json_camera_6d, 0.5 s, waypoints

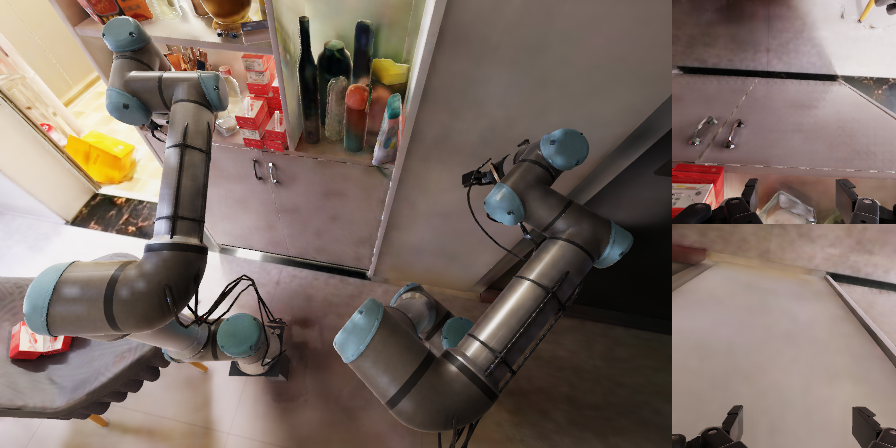R 415 -113 833, -1 7 100, -100 -4 0, 87. L -399 -287 860, 3 26 97, -99 -12 6, 66. Camera 1056, 1 -56 -83
{"right": {"position": [0.415, -0.113, 0.833], "rotation": [-0.037, 0.996, -0.075, -0.999, -0.038, -0.002], "gripper": 0.087}, "left": {"position": [-0.399, -0.287, 0.860], "rotation": [-0.131, 0.959, -0.250, -0.991, -0.119, 0.064], "gripper": 0.066}}

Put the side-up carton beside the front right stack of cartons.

{"right": {"position": [0.415, -0.113, 0.833], "rotation": [-0.037, 0.996, -0.075, -0.999, -0.038, -0.002], "gripper": 0.087}, "left": {"position": [-0.615, -0.198, 0.902], "rotation": [-0.033, 0.960, -0.279, -0.999, -0.037, -0.008], "gripper": 0.063}}
